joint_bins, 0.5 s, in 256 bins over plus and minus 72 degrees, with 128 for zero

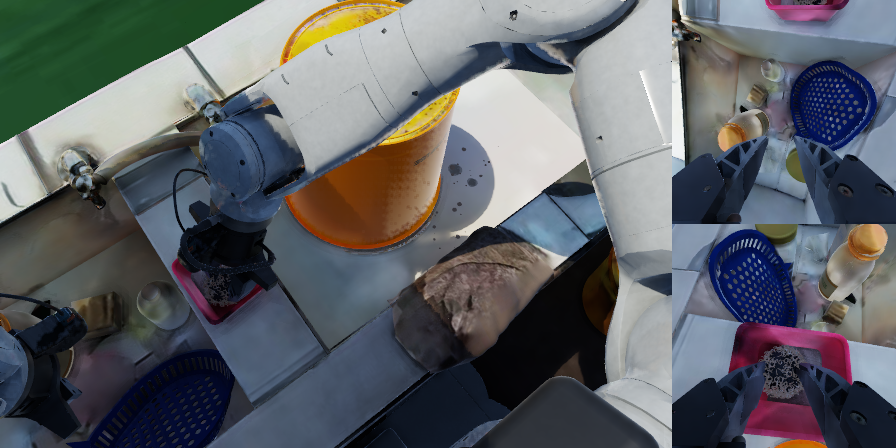R joints -166 65 140 -97 70 20 29, 379 25 27, -6 43 -90, 99 13 0, 39. L joints -56 -43 68 -122 -61 44 -28, 369 239 109, 19 4 -98, -97 -17 -19, 31. Camera 118 30 725, 32 -23 -92, -60 -80 0

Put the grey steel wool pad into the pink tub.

128 128 128 128 129 129 127 197 128 128 128 128 128 128 128 103
